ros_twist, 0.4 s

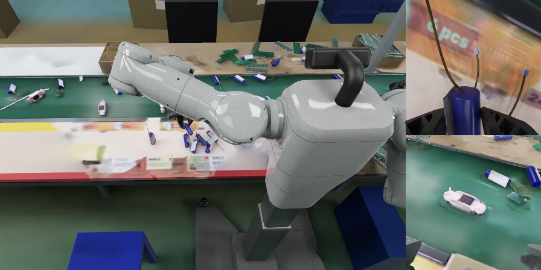R 365 -416 148, 77 28 -57, 36 -93 2, 79. L 322 352 44, -7 -3 -100, 46 -89 -1, 22. Camera -407 294 886, 63 -1 -78, -1 -100 0

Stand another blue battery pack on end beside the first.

right_twist: {linear: {x: 0.000, y: 0.000, z: 0.000}, angular: {x: 0.00, y: 0.00, z: 0.00}}
right_gripper: {position: 0.079}
left_twist: {linear: {x: -0.063, y: 0.091, z: 0.035}, angular: {x: 0.18, y: -0.45, z: -0.05}}
left_gripper: {position: 0.000}
